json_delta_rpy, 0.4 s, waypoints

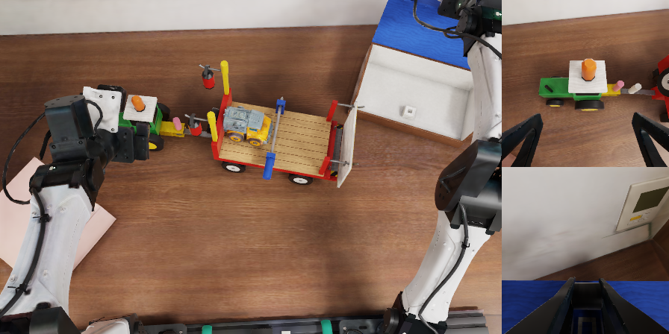R 616 -419 264, 79 -31 -54, -37 -93 -1, 24. L 392 257 178, 70 -12 -70, -15 -99 2, 90. Camera 23 28 898, 36 -2 -93, -4 -100 0

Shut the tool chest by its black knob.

{"right": {"position": {"x": -0.1, "y": -0.1, "z": 0.0}, "grip": 0.21}, "left": {"position": {"x": 7.7, "y": 3.8, "z": 1.9}, "rotation": {"roll": 0.4, "pitch": 0.3, "yaw": 0.8}, "grip": 0.91}}
